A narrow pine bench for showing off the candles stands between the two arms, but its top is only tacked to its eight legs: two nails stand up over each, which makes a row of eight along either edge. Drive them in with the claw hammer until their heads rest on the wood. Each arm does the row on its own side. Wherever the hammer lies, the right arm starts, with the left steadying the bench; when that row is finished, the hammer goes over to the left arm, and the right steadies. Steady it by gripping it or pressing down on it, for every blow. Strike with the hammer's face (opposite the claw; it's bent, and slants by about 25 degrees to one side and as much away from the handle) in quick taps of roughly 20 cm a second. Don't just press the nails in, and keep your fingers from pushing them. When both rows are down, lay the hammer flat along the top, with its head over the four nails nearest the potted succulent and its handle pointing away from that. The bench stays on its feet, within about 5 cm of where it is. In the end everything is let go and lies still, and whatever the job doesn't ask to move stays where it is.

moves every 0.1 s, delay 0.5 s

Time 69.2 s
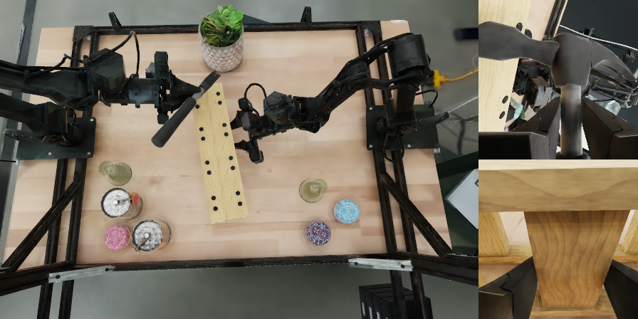C576 R487690309409537482481501598044 L475652327597524510519408535015

L508473496
L504489499
L496518502
L492536504
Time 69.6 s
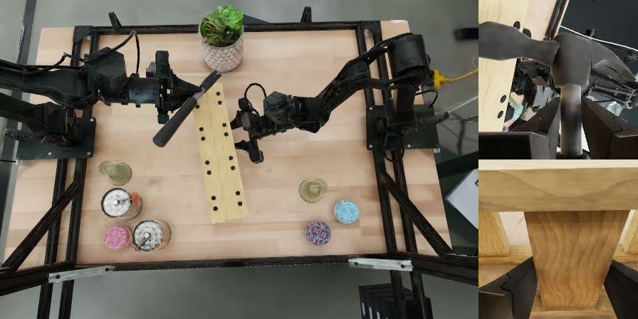C576 R487690309409537482481501598044 L475652327596524510519409535015

L500500500
L507468496
L507457497
L502463498
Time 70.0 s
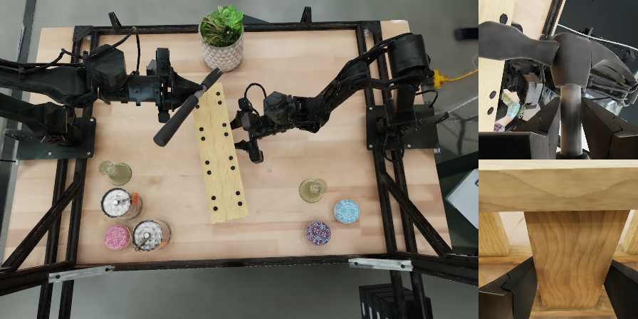C576 R487690309409537482481501598044 L476651326596525510520409535015

L500481500
L500495500
hold
hold
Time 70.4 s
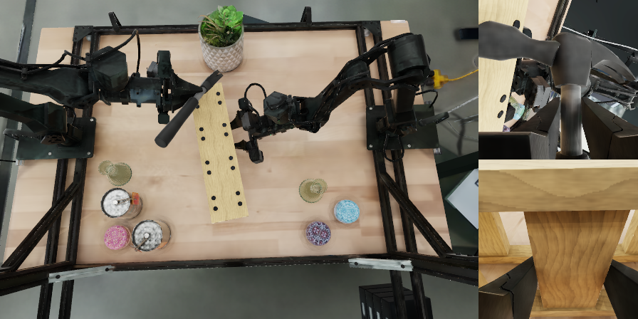C576 R487690309409537482481501598044 L477649326596526510521409535015

hold
R500499500500500500521 L500502500503497507490
R501500501500500500521 L500503500507495513490
R515495503500500500517 L500505499508495515490
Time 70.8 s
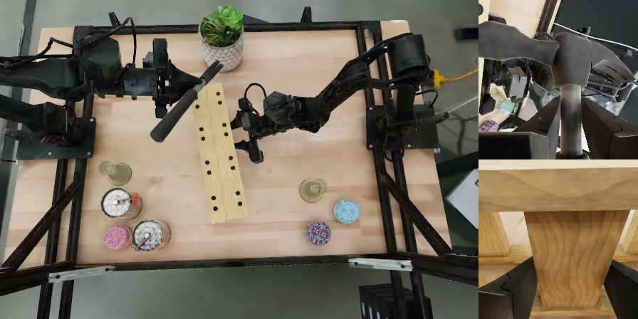C576 R487690309409537482481501598044 L477641326596525510520409535015

R529490506 L501506499508496514490
R527491504 L501504499505496510490
R526491505 L501505499506496511490
R530489505 L501506499507496513490
R524493504 L501505499505497510490
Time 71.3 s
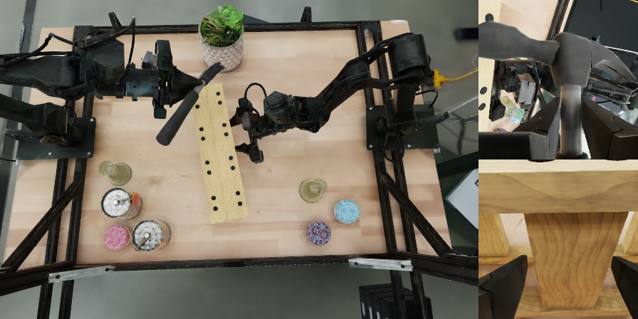C576 R488689310409537482481501598063 L477642326592536516529410531015

R523491504 L501505499505496510490
R527490504 L501506499506496512490
R523493504 L500504499506497510490
R510497502 L501506499506496511490
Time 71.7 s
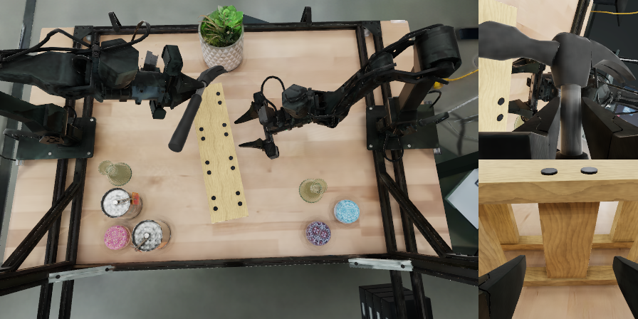C576 R498684312409537482481502598064 L477644325584549524543413526015

R502499500 L502509498507495514490
L502509497509495516490
L501510497509495516490
L501510497509494516490
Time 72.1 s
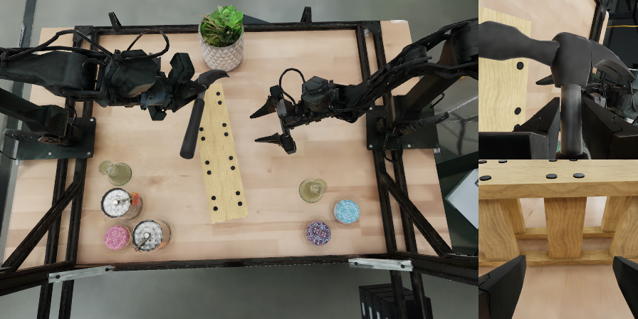C576 R508680314409537482482502598064 L478646325574559531555419521015

L501511497508494517490
L502510497508495516490
L502509498507496513490
L501507499505497510490
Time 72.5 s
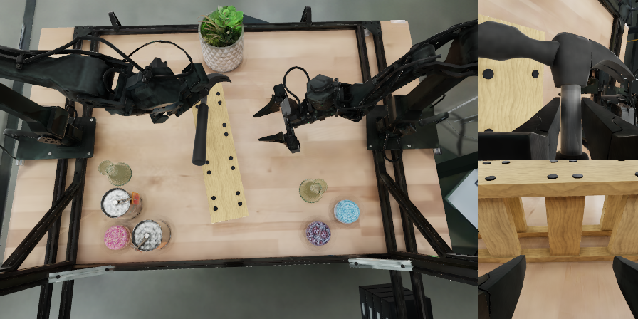C576 R510680314409537482481502598064 L478649324560568542569429517015

L500506499504497508490
L500506500504498507490
L500506500504498506490
L500505500503498506490
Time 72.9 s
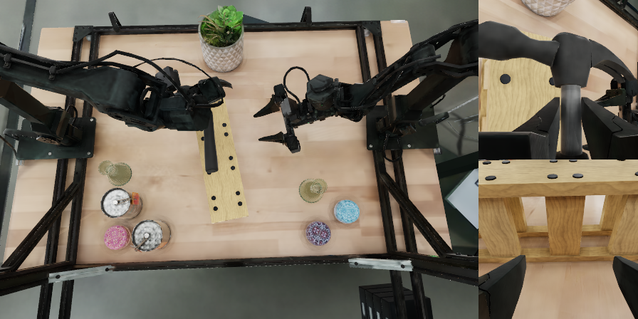C576 R510680314409537482481502598064 L479653322541574553581444515015

L500504499503498506490
L499504499503499505490
L499502500502499503490
L499501500
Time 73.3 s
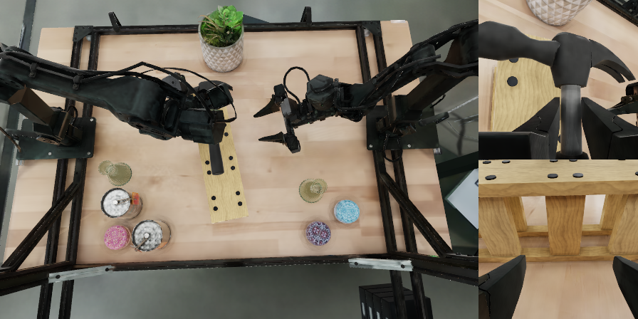C576 R510680314409537482481502598064 L480656322531575559586452516015

hold
hold
hold
L499509501
